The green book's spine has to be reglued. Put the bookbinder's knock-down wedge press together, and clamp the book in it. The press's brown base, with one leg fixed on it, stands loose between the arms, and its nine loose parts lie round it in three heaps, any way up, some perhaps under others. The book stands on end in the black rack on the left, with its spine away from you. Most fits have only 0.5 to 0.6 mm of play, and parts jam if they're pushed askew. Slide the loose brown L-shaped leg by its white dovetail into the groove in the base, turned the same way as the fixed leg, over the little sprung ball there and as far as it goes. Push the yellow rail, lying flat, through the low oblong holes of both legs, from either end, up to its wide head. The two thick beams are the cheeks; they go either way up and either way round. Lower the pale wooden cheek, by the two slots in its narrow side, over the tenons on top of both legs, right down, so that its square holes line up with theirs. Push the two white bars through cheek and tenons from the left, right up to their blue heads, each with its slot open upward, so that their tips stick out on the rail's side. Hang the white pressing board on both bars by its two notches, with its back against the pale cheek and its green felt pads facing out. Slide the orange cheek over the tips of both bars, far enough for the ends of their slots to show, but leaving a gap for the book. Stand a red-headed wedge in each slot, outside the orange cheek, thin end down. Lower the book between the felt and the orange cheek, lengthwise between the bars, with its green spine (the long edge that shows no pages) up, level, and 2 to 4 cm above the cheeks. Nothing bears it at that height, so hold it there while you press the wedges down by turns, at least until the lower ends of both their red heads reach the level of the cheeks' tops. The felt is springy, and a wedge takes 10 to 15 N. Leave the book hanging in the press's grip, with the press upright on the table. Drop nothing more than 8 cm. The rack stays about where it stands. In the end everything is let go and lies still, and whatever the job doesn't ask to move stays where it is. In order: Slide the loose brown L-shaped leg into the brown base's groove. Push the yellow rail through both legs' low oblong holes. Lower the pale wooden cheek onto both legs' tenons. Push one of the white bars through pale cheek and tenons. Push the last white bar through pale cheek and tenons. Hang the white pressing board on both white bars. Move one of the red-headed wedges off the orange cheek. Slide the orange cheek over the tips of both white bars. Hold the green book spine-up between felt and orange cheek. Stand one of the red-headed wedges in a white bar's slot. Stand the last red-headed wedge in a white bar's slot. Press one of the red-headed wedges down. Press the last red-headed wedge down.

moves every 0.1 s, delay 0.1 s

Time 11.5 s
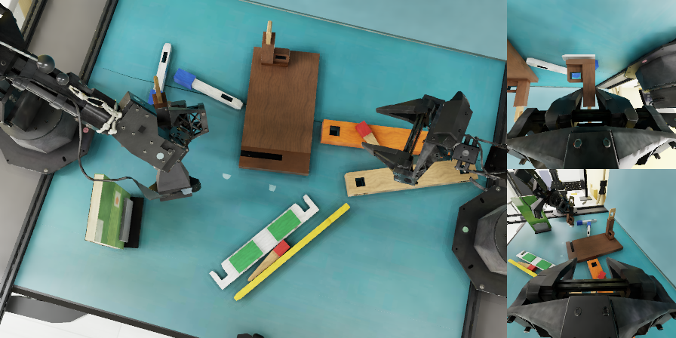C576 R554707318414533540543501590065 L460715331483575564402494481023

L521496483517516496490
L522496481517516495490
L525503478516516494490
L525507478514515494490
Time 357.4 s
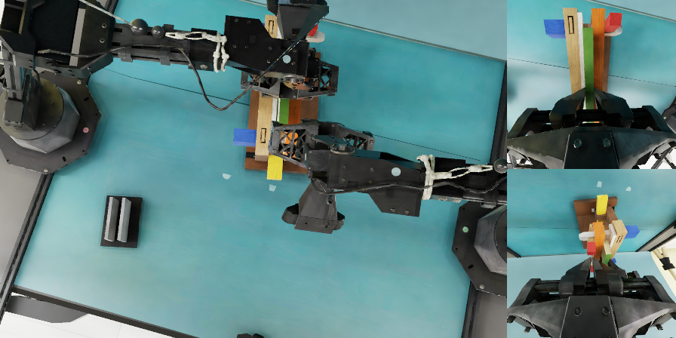C576 R527692314493586550401488508000 L515700335498597525600504494015

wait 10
R500504500
R500507500
R502509500
R504512498
R507514498
R507514497
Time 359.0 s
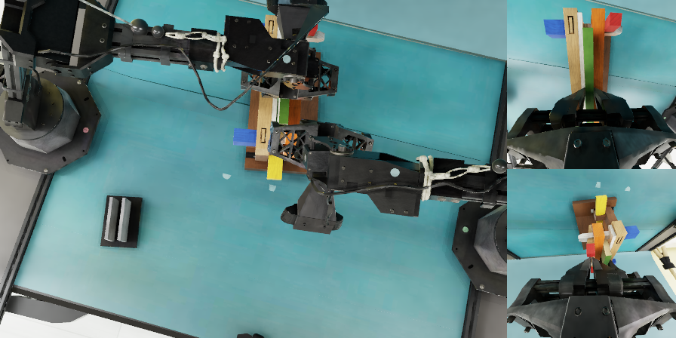C576 R527693314492586550401486509000 L515700335498597525600504494015

R508513497
R509516495
R509518494498500497500
R510521493498500496500
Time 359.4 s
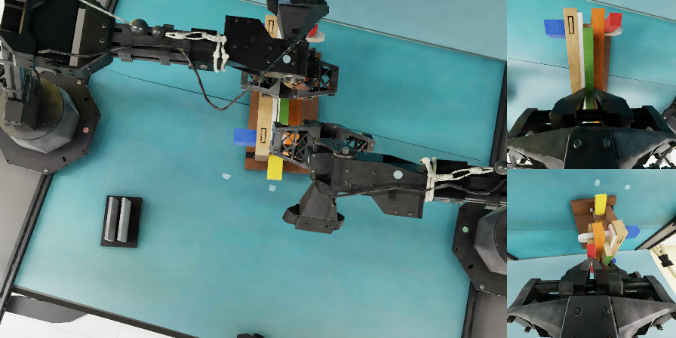C576 R527694315490585552402484508000 L515700335498597525600504494015

R510522493498500496500
R509524493498500496500
R510524494497500495500
R509525493497500495500
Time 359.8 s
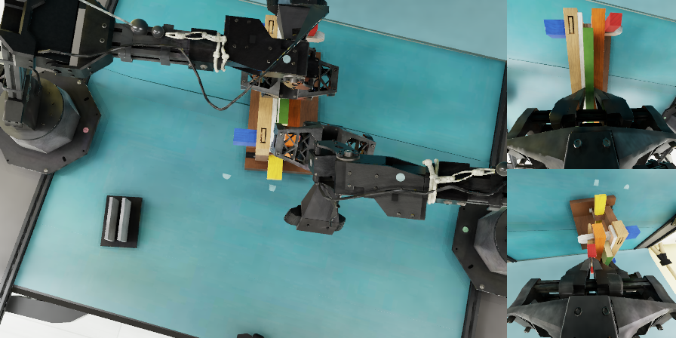C576 R527695314488584552402482508000 L515700335498597525600504494015

R510527493497500494500
R510526493497501494500
R510525492496500494500 L502499500
R510524492496500494500
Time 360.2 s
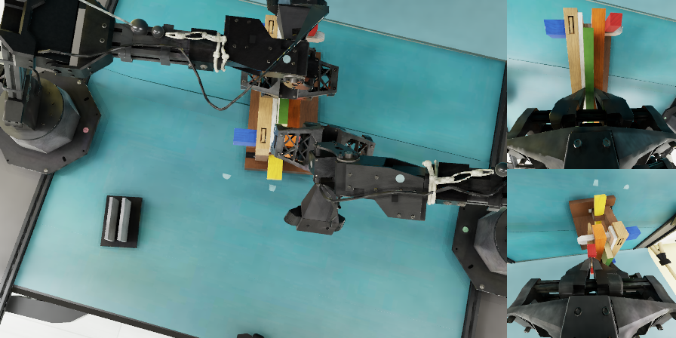C576 R527696315487584553402481507000 L515700335497597525600504494015

R511524492496501493500 L502500501
R510524493496500493500 L502500500
R510524493496501493500
R510524493496501493500 L502500501
R510524493496501493500 L502500501
R510524493496500493500 L502500500
R510524493496500493500 L502499501
R510524493496501494500
R511524492496501493500
R510523493496500493500 L502499501
R510524493496500493500 L502500500
R510524493496501494500
R511524493496501493500 L502500500
R510524493496500493500 L503500501
R509523492496500494500
R510524493496501493500 L502500501
R511524493496501493500 L502501500
R511524493496500493500 L502499500
R510524493496500493500
R509518494496501493500 L502500500500500499522
R508512495496501493500 L502500501500500499522
R507508497496501493500 L502500500500500500517
R504502498497501495500
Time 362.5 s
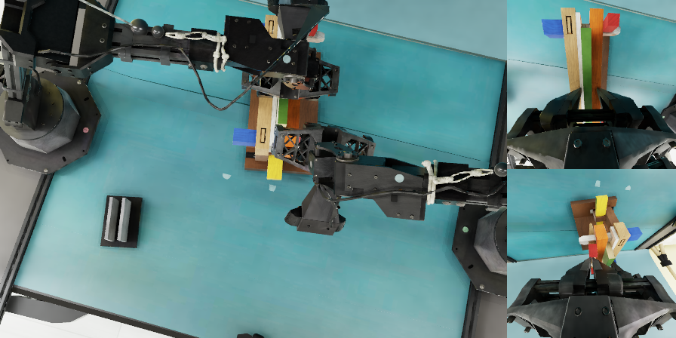C576 R528696314489585552402483508000 L516700335499597525600503494034

R501498498497500497500
R501495500498500497500
R500494503
R500495504
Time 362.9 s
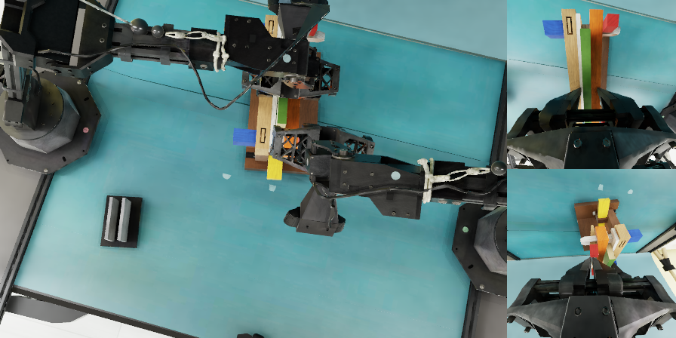C576 R528695313492586550401487508000 L516699335499597525600503494035

R500495504 L499502501
R500494504 L499502501
R499492504 L500502500
R499493504 L500502500
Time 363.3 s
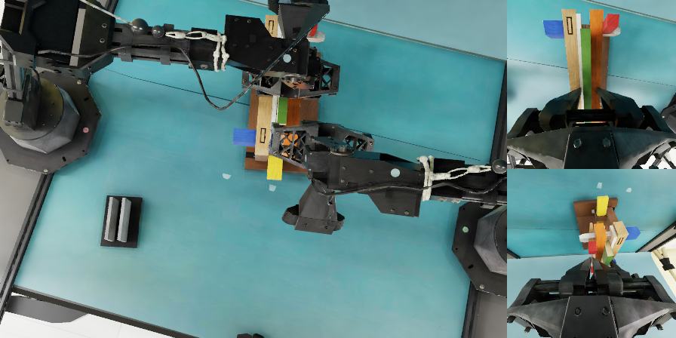C576 R527693314493586550401487508000 L516699335498597525600503494035

R501495504 L500501500
R501498503
R502500502
R502500502
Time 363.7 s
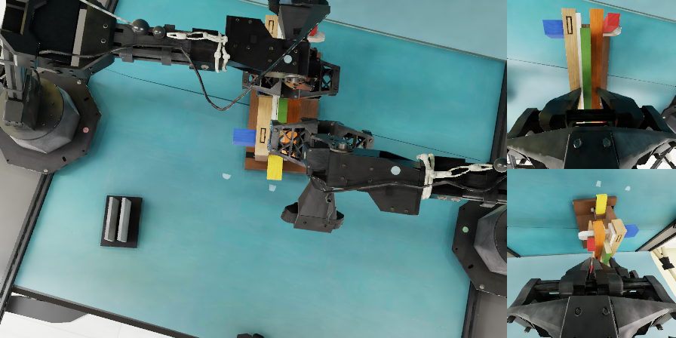C576 R527691314493586550401487508000 L516700335498597525600503494035

hold
R501500502
R500500502
hold
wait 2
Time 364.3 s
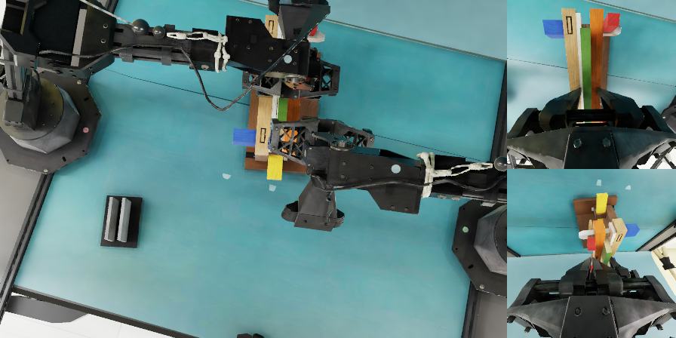C576 R527691315493587550401488508000 L516700335498597525600503494035

hold
L499490498
L499478495
L501466492
L501459490501501498500
L501463489
